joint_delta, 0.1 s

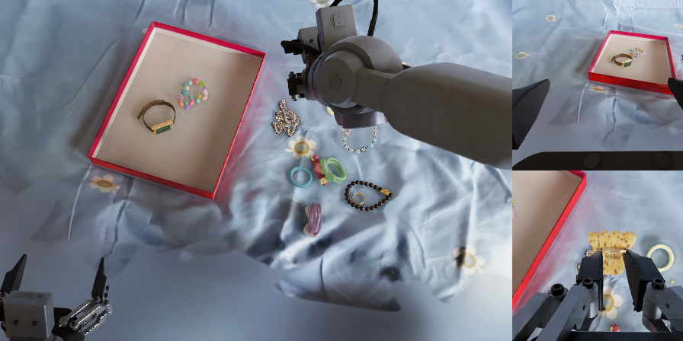R joints 20 59 -78 72 123 -22 34, 697 -140 109, 54 9 -84, 8 -100 -5, 19. L joints 100 -72 -31 -129 -12 12 -1, 418 213 191, 95 -15 -26, -16 -99 -1, 98. Camera 101 6 997, 45 -5 -89, -12 -99 0

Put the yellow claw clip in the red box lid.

R499542473459471521456481
